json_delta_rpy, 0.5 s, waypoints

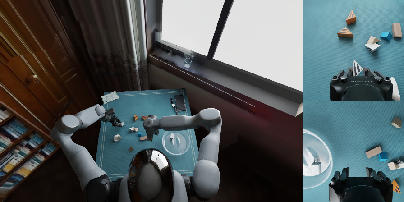R 430 -16 102, 21 -1 -98, 27 96 5, 47. L 549 241 52, 9 -40 -91, -97 -22 0, 28. Camera -87 -11 1357, 55 -1 -84, -5 -100 -2

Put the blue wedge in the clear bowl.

{"right": {"position": {"x": 28.4, "y": 67.8, "z": -18.9}, "rotation": {"roll": 2.9, "pitch": 6.4, "yaw": 0.4}, "grip": 0.44}, "left": {"position": {"x": 60.8, "y": -31.0, "z": 1.9}, "rotation": {"roll": 0.1, "pitch": -0.3, "yaw": 0.2}, "grip": 0.10}}
